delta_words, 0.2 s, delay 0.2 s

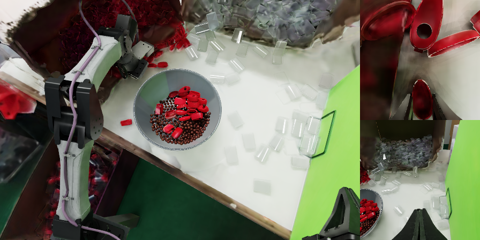R 223 331 8, 31 31 90, 95 0 -33, 0. L -160 737 456, 12 98 17, 85 -1 -52, 18. Camera 752, -1 94 34, 100 1 0

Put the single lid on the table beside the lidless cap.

R right 0 L left 58 up 58 near 78 tipaway 1 close 7
